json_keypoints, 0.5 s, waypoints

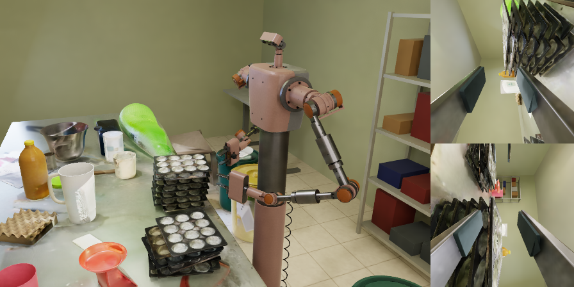R 255 -126 237, 82 57 -4, 4 1 100, 46. L 347 99 230, 49 -87 2, 5 0 -100, 41. Camera 949 1675 1035, -32 -88 -34, -94 35 0
{"right": {"points": [157.0, -194.7, 242.3, 253.8, -126.6, 204.1, 256.7, -125.6, 269.9]}, "left": {"points": [288.2, 203.7, 227.4, 348.1, 99.0, 199.4, 345.3, 98.9, 260.4]}}

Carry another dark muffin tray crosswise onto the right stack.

{"right": {"points": [182.6, -126.4, 247.8, 276.8, -56.8, 203.7, 282.4, -55.9, 274.9]}, "left": {"points": [326.0, 376.0, 223.8, 391.9, 275.2, 187.5, 389.3, 274.6, 263.1]}}
